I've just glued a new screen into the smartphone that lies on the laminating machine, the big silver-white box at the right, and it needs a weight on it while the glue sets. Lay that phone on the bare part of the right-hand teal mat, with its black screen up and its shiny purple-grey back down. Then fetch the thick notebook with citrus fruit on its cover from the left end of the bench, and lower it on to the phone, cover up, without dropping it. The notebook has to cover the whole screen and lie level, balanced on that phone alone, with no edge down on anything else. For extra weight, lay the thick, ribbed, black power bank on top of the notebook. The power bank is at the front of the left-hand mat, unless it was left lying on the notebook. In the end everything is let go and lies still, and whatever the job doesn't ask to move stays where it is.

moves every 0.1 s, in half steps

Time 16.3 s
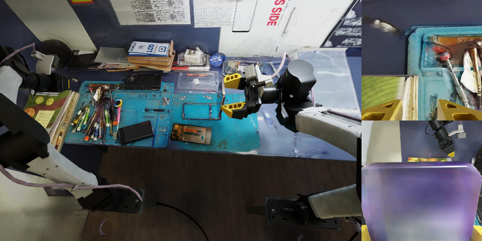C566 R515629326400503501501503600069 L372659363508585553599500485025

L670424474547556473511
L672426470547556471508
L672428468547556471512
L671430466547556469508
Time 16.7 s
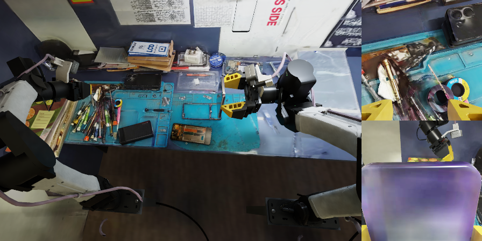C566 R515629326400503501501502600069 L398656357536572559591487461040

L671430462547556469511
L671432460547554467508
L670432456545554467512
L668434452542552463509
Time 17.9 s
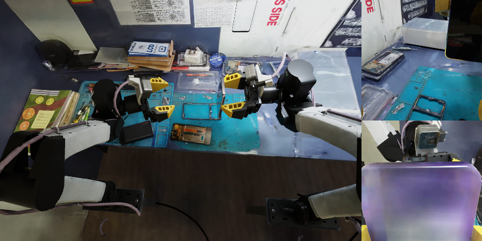C566 R515629326400503501501502600069 L482642335597505524524501403084

L642488439497546472512
L641484447501544472509
L592478476502526482500
L542470502501508488500
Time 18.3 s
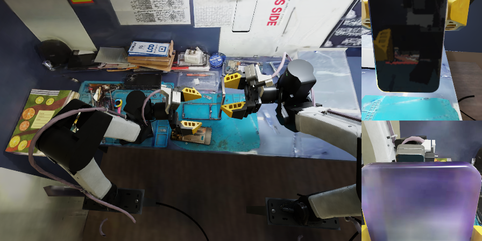C566 R515629326400503501501502600069 L503645324600494499499497400093

L510458515505498491500
L504458518509496491500
L504462518511496493500
L504462516513496493500
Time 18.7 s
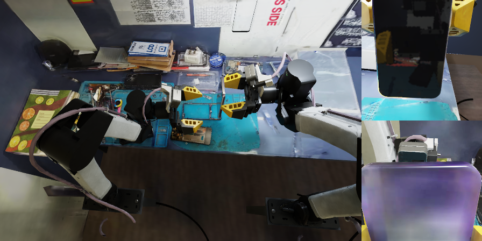C566 R515629326400503501501502600069 L503644325600493500500496400093

L501468512511498493500
L501476506510498495500
L500484502506500497500
L500488500
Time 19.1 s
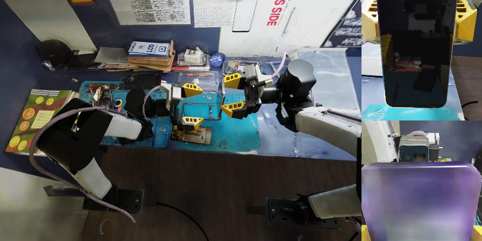C566 R515629326400503501501502600069 L504642326600491501500499400093

L500490500
L500492498
L500496498
hold
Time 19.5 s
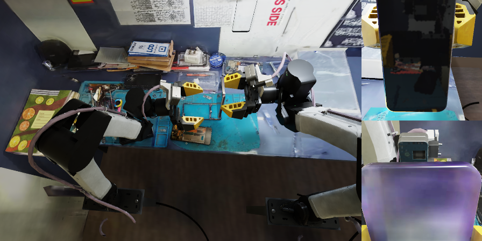C566 R515629326400503501501502600069 L504640326600490500500500400093

hold
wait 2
L518500500
L538500502
L549498505
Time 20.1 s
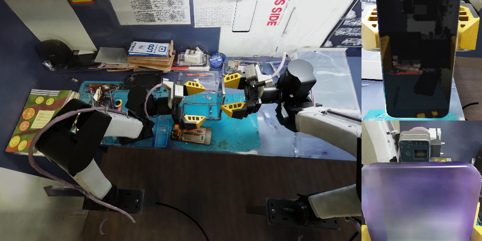C566 R515629326400503501501502600069 L507639326600490500500500400093

L551504505
L543514507
L527522511
L523526510496496504500
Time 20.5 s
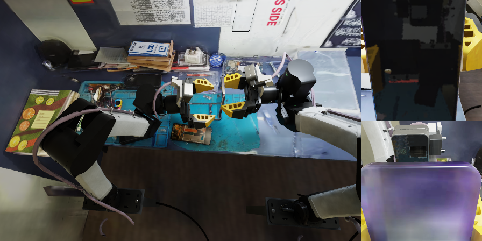C566 R515629326400503501501502600069 L513637326599489500500502400093

L523526510496496504500
L527524505
L525526505
L525526507
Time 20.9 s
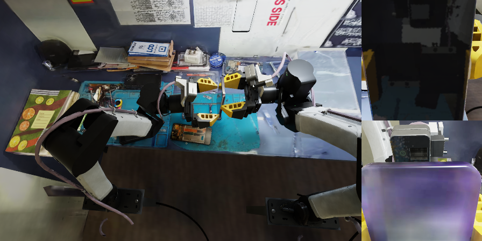C566 R515629326400503501501502600069 L516637327599490500501502400093

L525526507
L521526506
L515526504496500502467
L511528505496500502467
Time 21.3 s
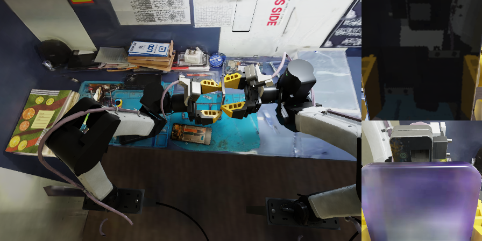C566 R515629326400503501501502600069 L518637327599489500501502400073

L508528503496500504484
L508528503496498502492
L508528503496498502492
L506526503494498505492
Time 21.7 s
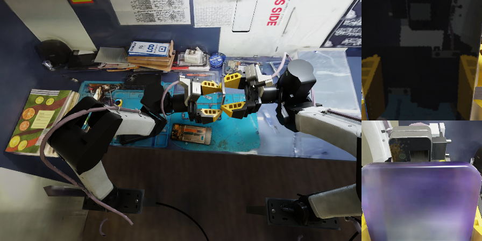C566 R515629327400503501501502600069 L518637327599489500501503400069

L506524503494498505490
L506524501494498505490
L504524502494498505490
L504522502494498505490
L504522502494498505490
L504522502494498505490
L504522502494498505490
L504522502494498505490
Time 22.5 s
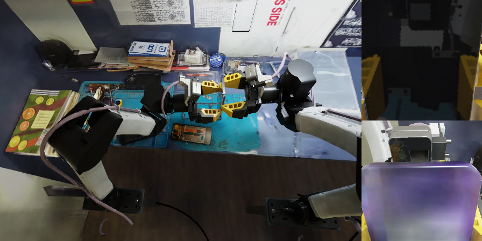C566 R515629327400503501501502600069 L518637327599489500500503400069

R500498498498500500526 L504522502494498505490
R500498498498500500526 L504522502494498505490
R500500498500500500515 L502516500
R504502502 L498492498
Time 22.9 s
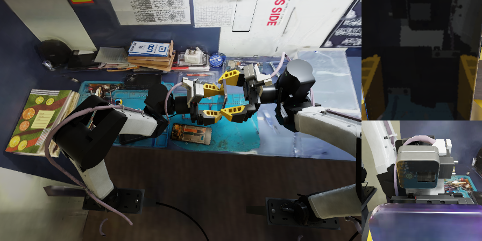C566 R514629326400503500500504600092 L519642328600492502502498400069

R504502502 L496488496
R504502502 L496488496
R504502502 L496488496
R504502502 L496488496
R542502502501510494500 L498490496
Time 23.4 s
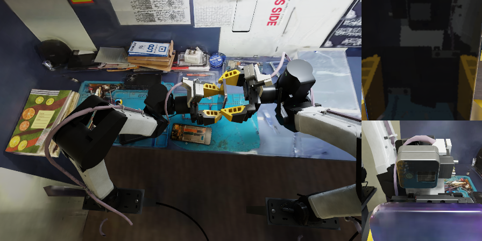C566 R515629326400503501501506600092 L519642328600492502502499400069

R583504501501518486500 L498490496
R608496498508526481500 L498492496
R606488497524526479500 L498492496
R596484496527528475500 L505504493491492511490
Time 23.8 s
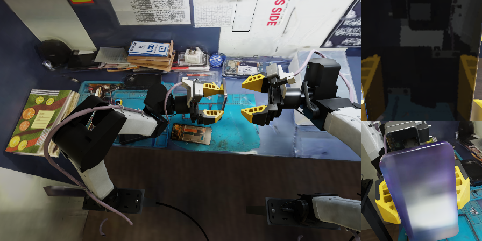C566 R532631325402516515518521596092 L519641328600493502502499400069

R590490498521532472500 L513518493478482522490
R586498499511538467500 L521524492473472529490
R586504499502540464500 L524524497475466531490
R588508499492542465500 L521526504473462533490
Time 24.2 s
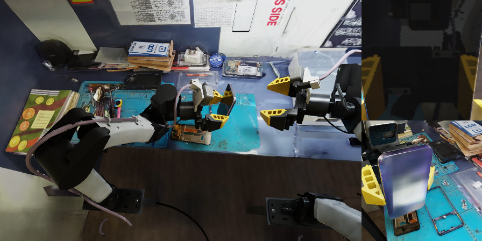C566 R546629322411531534541518589092 L521647324599513511514482403069

R591510500488544463500 L519528510473460533490
R592512498484546463500 L522520514475460531490
R594512496480546464500 L528508517475460529490
R596514494476548466500 L532494521475460527490
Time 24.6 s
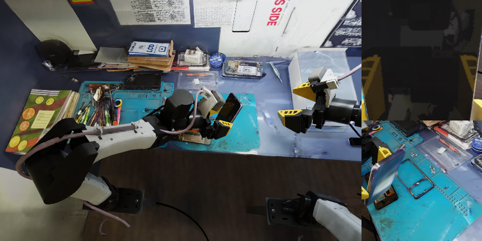C566 R561630320429550550565517574092 L523657321589540522535472411069

R598514494476548466500 L533488523474458525490
R597516490472548467500 L532490521474458525490
R597514488471550469500 L532494519473458525490
R599516487471552469500 L534502516471458525490
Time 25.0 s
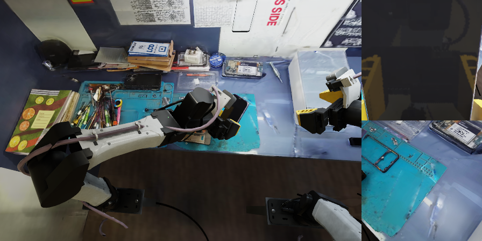C566 R574631318450566557581513557092 L525658320576558528553468422069

R601516485469554471500 L536516516469456527490
R603516483469554471500 L534532513467456532490
R603514481469556471500 L533534511467456532490
R573514486476540480500 L533530511469458531490
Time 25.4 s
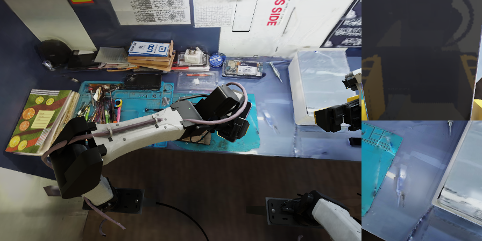C566 R588632315477579557594503533092 L527662318557577528572469438069

R545514491483526492500 L535528510469458529490
R522514496488514499500 L535532508471460529490
R512512499490510503500 L535538508473462527490
R508510499492506503500 L533546507478468524490
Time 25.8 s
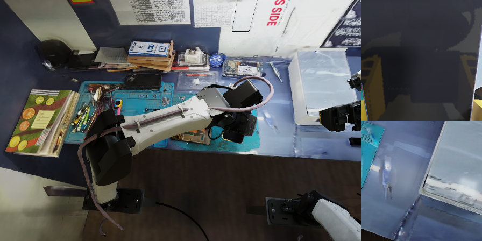C566 R593632314487583555597499524092 L530665317536591521587476457069

R506510501492504505500 L531550507480472524490
R504506502494504503500 L525556507484478522490
L525560507488482519490
L521564508492486519490
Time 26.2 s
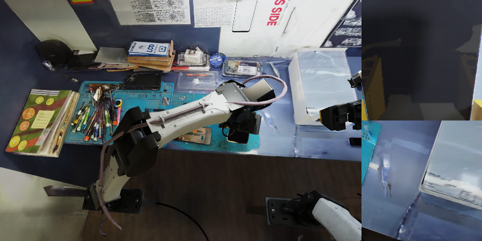C566 R594633314487584552598501522092 L534672318523596515593483469069

L519568506492490519490
L517570506494494521490
L513572507494494521490
L513572507494496521490
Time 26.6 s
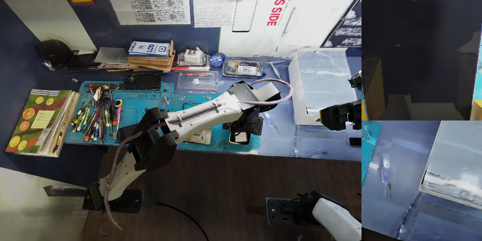C566 R594633314487584552598501522092 L536679319515598511595489471069

L513574505494496521490
L508558503498496514490
L504540502501496510490
L500524500501496508490
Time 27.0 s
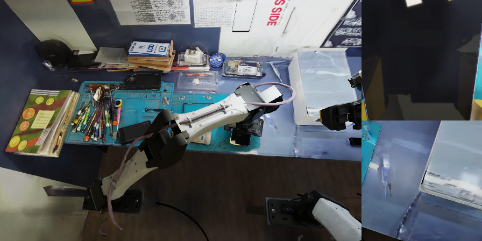C566 R594633314487584552598501522092 L538685319510599509595493471069

L500520500501496506490
L496524498501496508490
L494528497499496508490
L496526498499496508490
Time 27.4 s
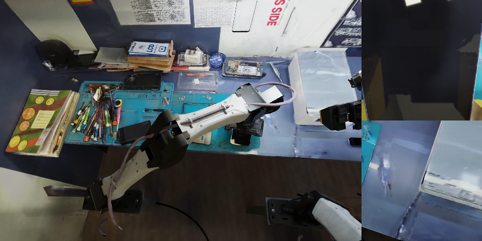C566 R594633314487584552598501522092 L538687319508599509596495472069

L496518498501498506490
L500506500
hold
hold
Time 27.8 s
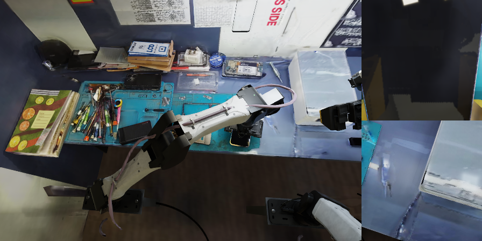C566 R594633314487584552598501522092 L538688319506599510596497472069

hold
L500504500
L500508500
L500508500500500500520
L500508500500500500520
L498508498498500500513
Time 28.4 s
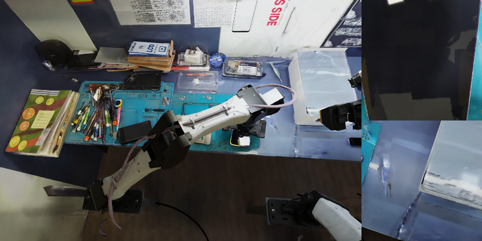C566 R594633314487584552598501522092 L538688319507599510596496472087

L498508498
L498508498
L496508498
L496508498
L496508496
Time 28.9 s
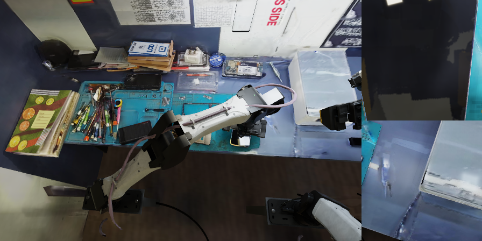C566 R594633314487584552598501522092 L538688320507599510596496472087

L494508497
L496508496
L491470493
L487430489
L485402492500498500500
L500376502507498489500
L481390508510492485500
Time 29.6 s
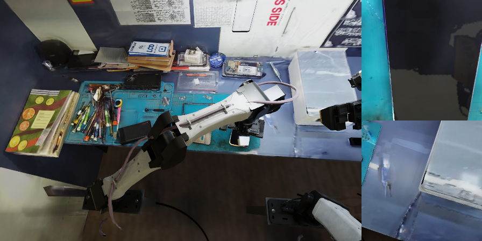C566 R594633314487584552598501522092 L534681317501600506596501473088

L461400512514488482500
L419400515520480482500
L388406522522474484500
L356410529525468485500
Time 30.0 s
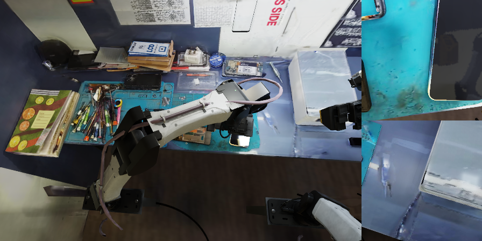C566 R594633314487584552598501522092 L521672316507599513598495480088

L347414534527464487500
L344418531527464487500
L346420530529464487500
L346424529529464487500
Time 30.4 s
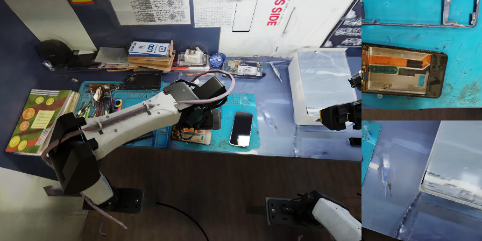C566 R594633314487584552598501522092 L498664319510597523599491495088

L346426529529464487500
L346430529529464489500
L344432527529466489500
L346436525529466489500
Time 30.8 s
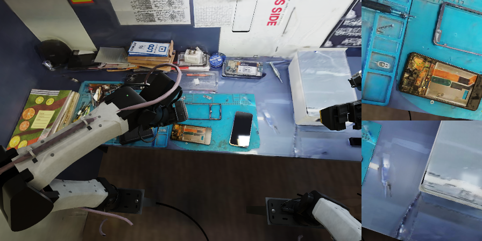C566 R594633314487584552598501522092 L469655322510592538597483517088

L345438521527468491500
L399454515522482496500
L452470507514496501500
L486486501506504503500
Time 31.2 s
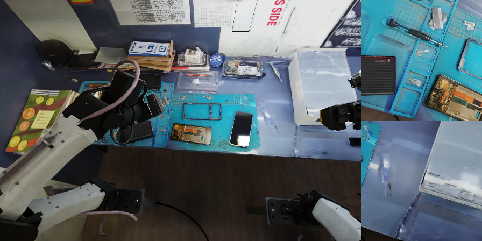C566 R594633314487584552598501522092 L455649324508588547593477527088

L492488503504504502500
L492488503
L492488503
L496488502
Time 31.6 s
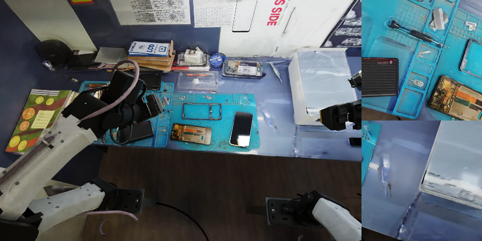C566 R594633314487584552598501522092 L454649324508588547594478525088

L498488500
L498490500
L498494502
L500496502
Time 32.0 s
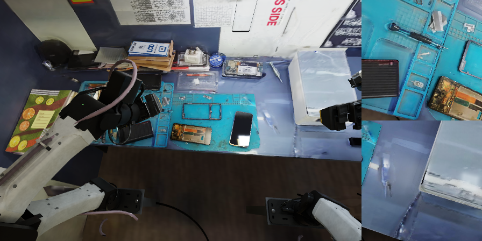C566 R594633314487584552598501522092 L454648325508587548594477525088

hold
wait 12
L450488501508486495500
L400480501513474491500
L363480495519464486500
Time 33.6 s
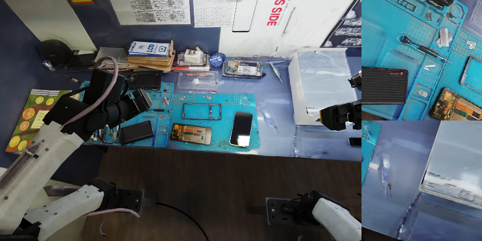C566 R594633314487584552598501522092 L447645326508585552591472532088

L359498483514466484500
L367518478512468481500
L377526475512470479500
L386532470511470475500
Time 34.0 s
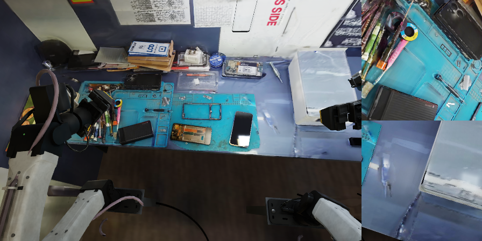C566 R594633314487584552598501522092 L419642324498577563574459553088

L392534467513470468500
L396538467516470466500
L400538470518470464500
L404536472520470464500
